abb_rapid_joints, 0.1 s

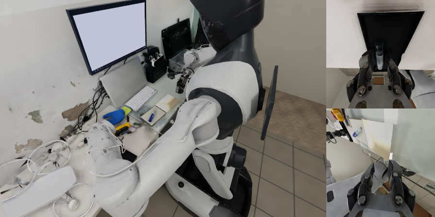R joints -148 8 132 -119 49 12 47, 287 -189 81, 1 71 -71, -9 -70 -70, 37. L joints 15 -12 1 -101 -5 26 -65, 334 418 6, -1 0 -100, 9 -100 0, 28. Camera -45 530 747, 37 -57 -74, -83 -55 1
T_ROB_R: MoveAbsJ [-148.0,7.7,131.8,-118.8,48.6,12.1,47.0], vmax, fine, tool0;
T_ROB_R: g_MoveTo 37.3;
T_ROB_L: MoveAbsJ [14.9,-12.0,0.6,-101.4,-4.6,26.1,-64.5], vmax, fine, tool0;
T_ROB_L: g_MoveTo 28.0;

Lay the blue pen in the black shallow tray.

T_ROB_R: MoveAbsJ [-148.0,7.7,131.8,-118.8,48.5,12.1,46.9], vmax, fine, tool0;
T_ROB_R: g_MoveTo 38.1;
T_ROB_L: MoveAbsJ [13.5,-10.7,-0.1,-103.0,-4.4,26.6,-66.6], vmax, fine, tool0;
T_ROB_L: g_MoveTo 30.3;
